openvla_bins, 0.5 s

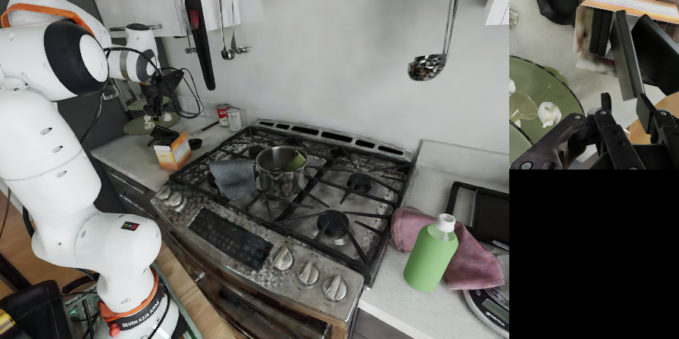R -398 -221 1019, -15 61 78, -12 77 -63, 30. Camera 583, -10 -82 -56

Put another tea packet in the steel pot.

122 135 127 139 127 107 89
